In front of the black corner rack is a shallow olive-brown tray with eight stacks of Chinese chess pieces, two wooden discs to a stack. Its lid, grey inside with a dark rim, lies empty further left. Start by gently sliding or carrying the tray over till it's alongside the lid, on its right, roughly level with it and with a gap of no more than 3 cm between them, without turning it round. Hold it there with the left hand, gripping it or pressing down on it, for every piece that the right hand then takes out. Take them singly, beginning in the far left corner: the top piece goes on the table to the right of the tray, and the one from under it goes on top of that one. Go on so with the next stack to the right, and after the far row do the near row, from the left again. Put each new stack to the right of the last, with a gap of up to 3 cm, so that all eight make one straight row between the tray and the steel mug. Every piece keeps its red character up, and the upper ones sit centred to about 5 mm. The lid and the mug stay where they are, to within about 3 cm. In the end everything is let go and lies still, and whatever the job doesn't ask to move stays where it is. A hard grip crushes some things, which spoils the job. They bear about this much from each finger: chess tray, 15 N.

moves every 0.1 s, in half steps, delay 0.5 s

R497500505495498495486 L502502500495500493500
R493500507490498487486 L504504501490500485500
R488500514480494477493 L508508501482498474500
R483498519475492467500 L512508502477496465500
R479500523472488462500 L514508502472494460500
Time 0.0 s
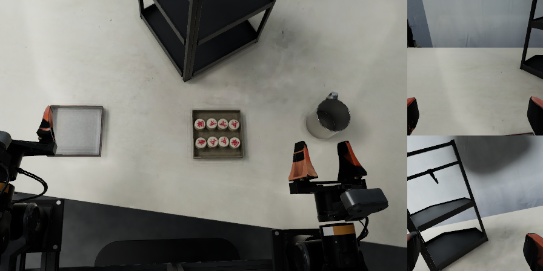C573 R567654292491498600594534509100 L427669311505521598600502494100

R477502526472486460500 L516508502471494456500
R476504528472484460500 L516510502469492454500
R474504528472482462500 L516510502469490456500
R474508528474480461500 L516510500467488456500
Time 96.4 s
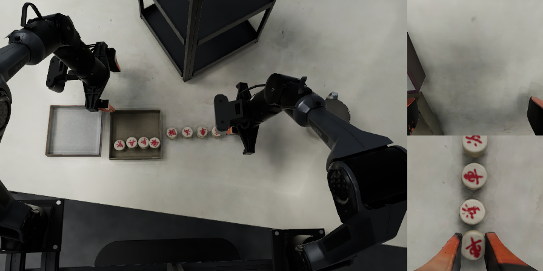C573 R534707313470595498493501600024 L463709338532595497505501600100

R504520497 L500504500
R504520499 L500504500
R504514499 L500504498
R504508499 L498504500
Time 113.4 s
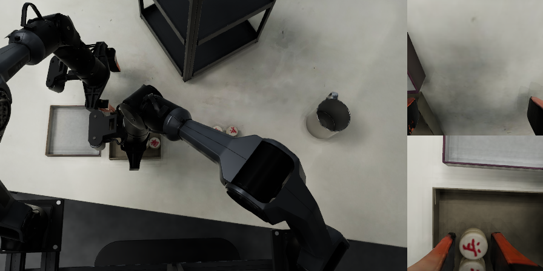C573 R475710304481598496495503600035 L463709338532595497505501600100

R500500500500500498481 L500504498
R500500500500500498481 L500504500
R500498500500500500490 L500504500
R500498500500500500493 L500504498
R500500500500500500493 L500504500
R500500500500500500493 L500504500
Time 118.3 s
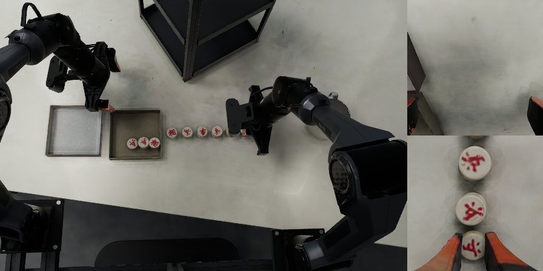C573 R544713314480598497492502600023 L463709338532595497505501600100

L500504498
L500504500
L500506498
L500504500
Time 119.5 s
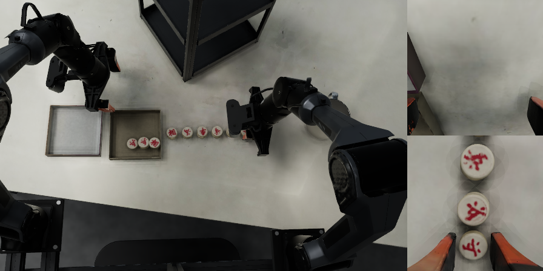C573 R544713314480598496492502600035 L463709338532595497505501600100

R488448500 L500504500
R476444500 L500504500
R450460493 L500504500
R428474488 L500504498
R417486488 L500504500
R413488489 L500504500
R413492489 L500504498
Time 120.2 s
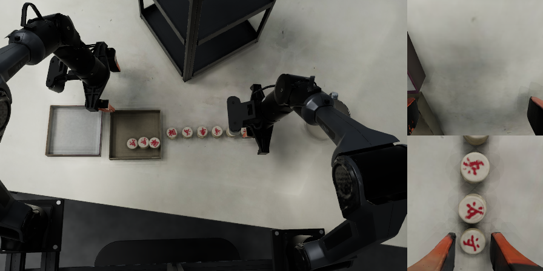C573 R543709314479598497494502600035 L463709338532595497505501600100

R416494490 L500504500
R414496490 L500504500
R414496490502500498500 L500504498
R416494490 L500504498
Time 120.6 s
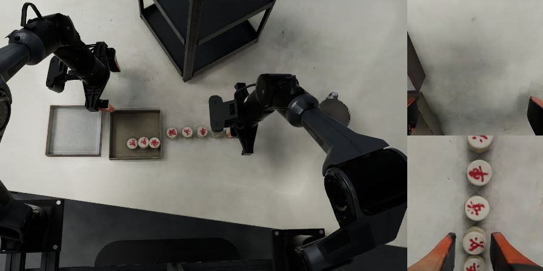C573 R532705312479598497493502600035 L463709338532595497505501600100

R416494490 L500504500
R413494489 L500504500
R415494488500500498500 L500504498
R415494486 L500504500
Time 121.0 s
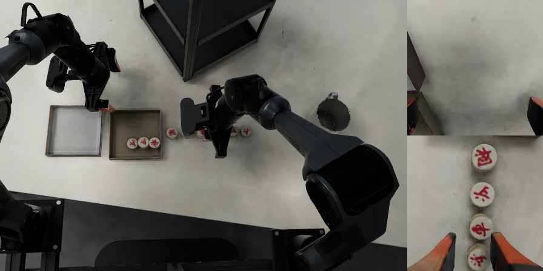C573 R518705310480598497494502600035 L463709338532595497505501600100

R415494486 L500504500
R417494486 L500504498
R417496486 L500504500
R421500487502500498500 L500504500
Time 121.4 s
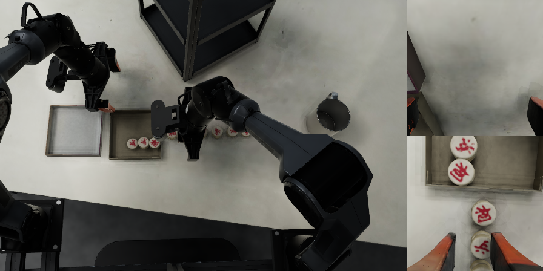C573 R503705309480598497494502600035 L463709338532595497505501600100

R431500488 L500504500
R444500490 L500504500
R461500494 L500504500
R471500496 L500504498
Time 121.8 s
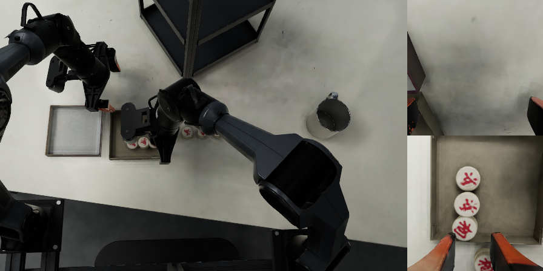C573 R491706307480598497495502600035 L463709338532595497505501600100

R484508498 L500504500
R492512499 L500504500
R496512499 L500504498
R496512501 L500504500
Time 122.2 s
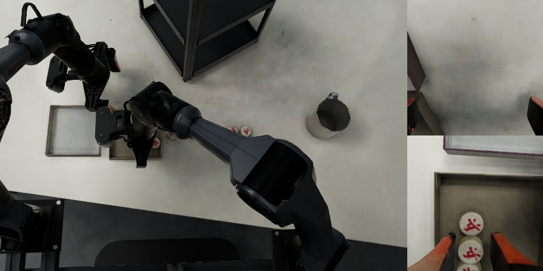C573 R478707305480598497496502600035 L463709338532595497505501600100

R496512501 L500504500
R496514501 L500504500
R498510498 L500504500
R498508498 L500504498
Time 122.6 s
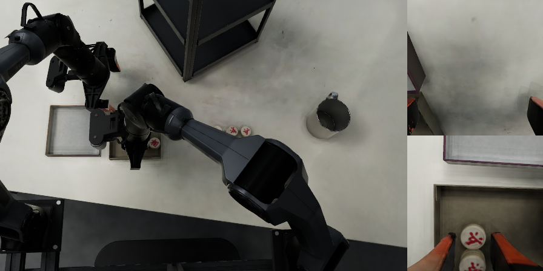C573 R476709304481598496496503600035 L463709338532595497505501600100

R498508498 L500504498
R496506499 L500504500
R496502499 L500504500
R496500499 L500504498
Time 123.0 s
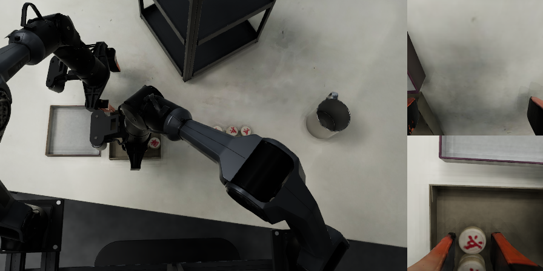C573 R476712305482598497496503600035 L463709338532595497505501600100

L500504500
R496498499 L500504500
R496498499 L500504498
L500504498
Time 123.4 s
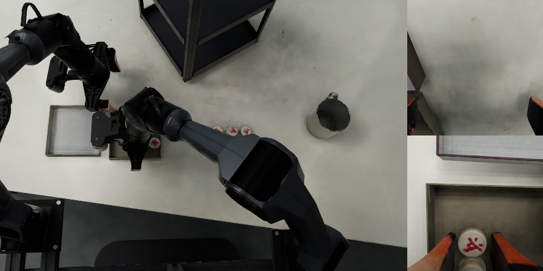C573 R476713305482598497496503600035 L463709338532595497505501600100

L500504500
L500504500
L500504498
L500504500
L500504500
L500504498
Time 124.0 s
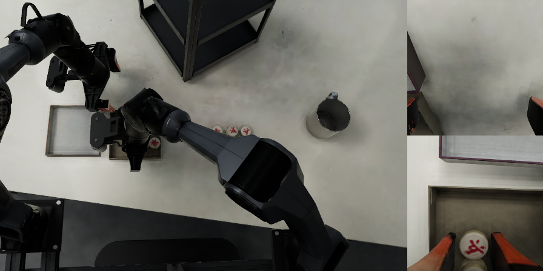C573 R475713304482598497496502600035 L463709338532595497505501600100

R500498502500500500481 L500506498
R500500502500502500481 L500504500
R500500500500502500490 L500504500
R500498500500502500493 L500504498
R500500500500500500493 L500504498
R500500500500500500493 L500504500
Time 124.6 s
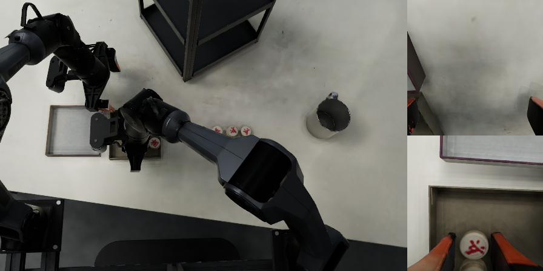C573 R475713304482598497495502600030 L463709338532595497505501600100

R498480500 L500504500
R496460501 L500504498
R496448501 L500504500
R500442498 L500504500
R512462498 L500504500
R522482499 L500504498
R549494503 L500504500
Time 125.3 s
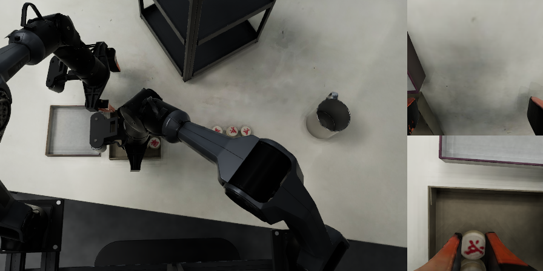C573 R475712305482598498495501600024 L463709338532595497505501600100

R576498509 L500504500
R587498515 L500504500
R587496517 L500504498
R585496516 L500504500
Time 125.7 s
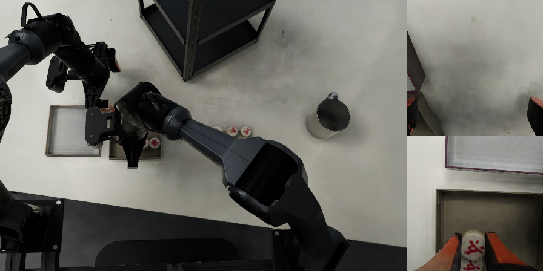C573 R475706305481598498495501600024 L463709338532595497505501600100

R585494514 L500504500
R585494512499498504490 L500504498
R585496512 L500504500
R585496512 L500504500
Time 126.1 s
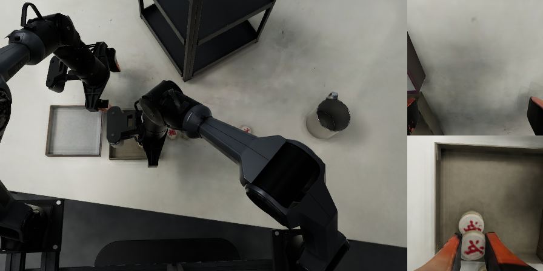C573 R485706305484599497495502600024 L463709338532595497505501600100

R585496512 L500504500
R585496512 L500504498
R584496510 L500504500
R584496510 L500504500
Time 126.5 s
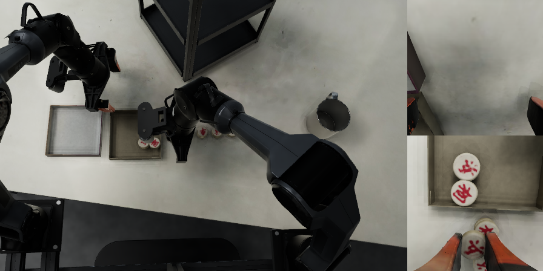C573 R502706308483598497494502600024 L463709338532595497505501600100

R586498510 L500504498
R584498510 L500504500
R582500508500498502490 L500504500
R574502507 L500504500
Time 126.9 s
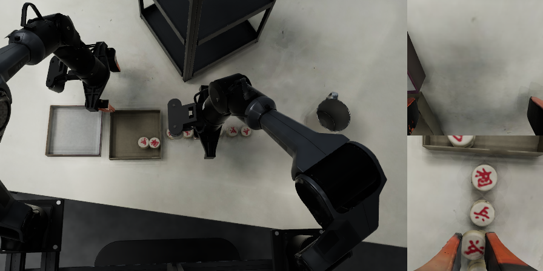C573 R516705310482598496493503600024 L463709338532595497505501600100

R563504505 L500504500
R553504502 L500504498
R540502500 L500504500
R526508498 L500504500
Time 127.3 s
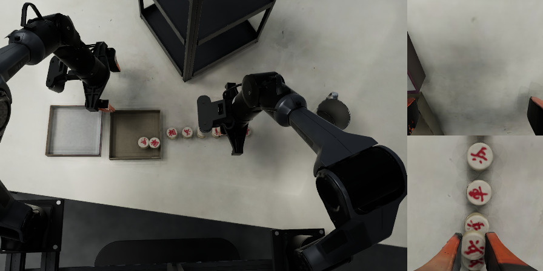C573 R531705312482598496493503600024 L463709338532595497505501600100

R518512497 L500504500
R514514498 L500504500
R508512497 L500504500
R503516495 L500504500
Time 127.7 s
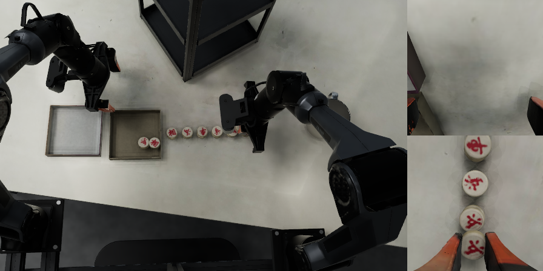C573 R541706314482598496492503600024 L463709338532595497505501600100

R501520494 L500504498
R501522492 L500504500
R501524492 L500504500
R501518492 L500504500
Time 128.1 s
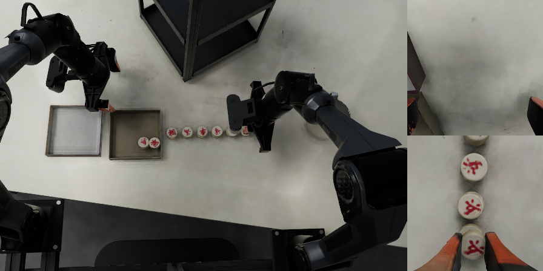C573 R544707315481598497492501600024 L463709338532595497505501600100

R501512494 L500504500
R501506494 L500504500
R501506492 L500504498
R501504492 L500504500
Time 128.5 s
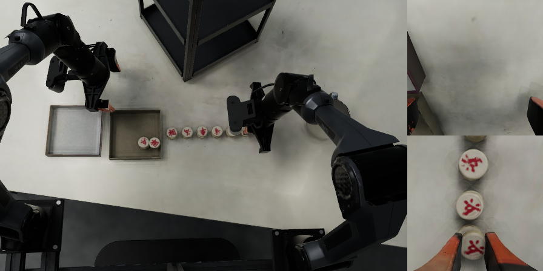C573 R544709315481598497492501600024 L463709338532595497505501600100

R501504492 L500504500
R501504494 L500504500
R501504496 L500504500
L500504500
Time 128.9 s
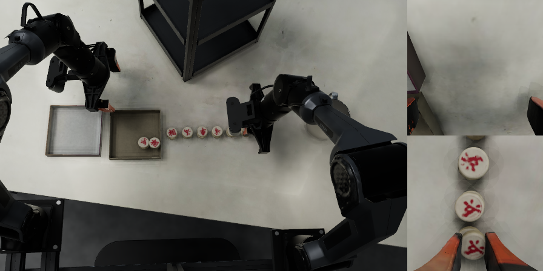C573 R544711315481598497491501600024 L463709338532595497505501600100

L500504498
L500504498
L500504500
L500504500
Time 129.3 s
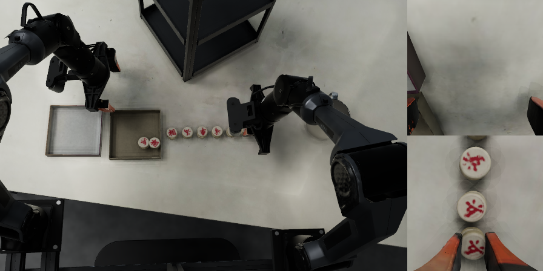C573 R545711314480598497492502600024 L463709338532595497505501600100

R500500500500500500514 L500504500
R500500500500500500513 L500504500
R500500500500500500508 L500504500
L500504500
L500504500
L500504500
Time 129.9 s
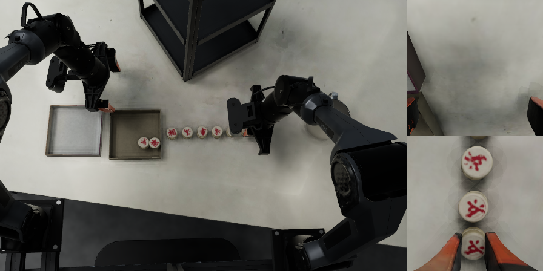C573 R545711314480598496493502600024 L463709338532595497505501600100

R500480500 L500504500
R500460500 L500504500
R478456499 L500504498
R457458496 L500504500
R432470494 L500504500
R420480490 L500504500
R413484489 L500504500
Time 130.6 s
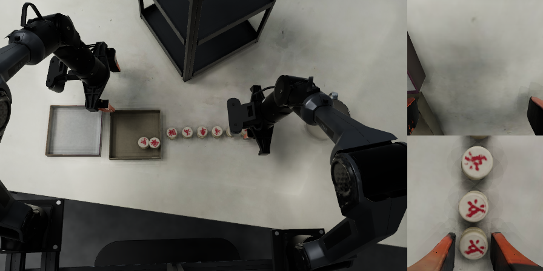C573 R545711314480598496493502600035 L463709338532595497505501600100

R440490493 L500504498
R441492495501502496500 L500504500
R432494494 L500504500
R418494492 L500504500
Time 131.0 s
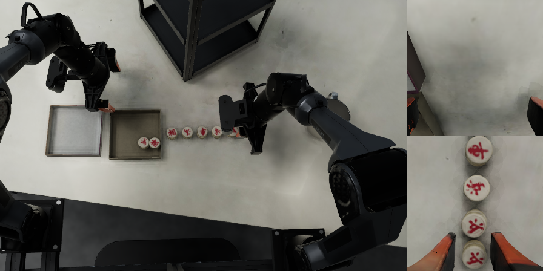C573 R539707313480598496493502600035 L463709338532595497505501600100

R441494495 L500504500
R438494493 L500504500
R430494494 L500504498
R418494490501500496500 L500504498
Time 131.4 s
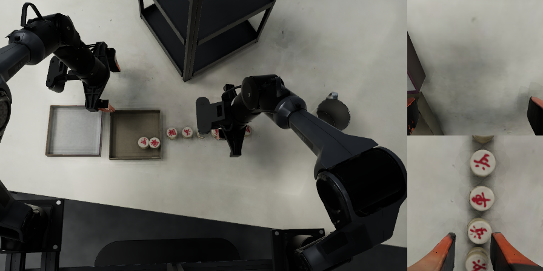C573 R527705311480598496494502600035 L463709338532595497505501600100

R440494491 L500504500
R442494490 L500504500
R434492492 L500504500
R418492490 L500504500
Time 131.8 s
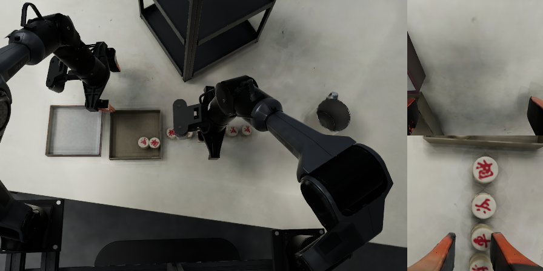C573 R515705310481598497494502600035 L463709338532595497505501600100

R440492491 L500504500
R444496490499502496500 L500504498
R447498494 L500504500
R445498494 L500504500
